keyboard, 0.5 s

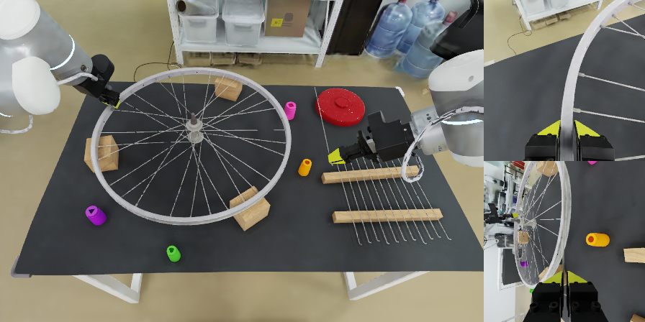R 255 569 400, -77 63 8, 63 77 2, 4. L -380 639 642, 13 94 32, 93 0 -38, 14. Camera 722, 3 83 56, 100 -4 0

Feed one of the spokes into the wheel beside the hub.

R> a4 r5 w11 j1 x4 L> x14
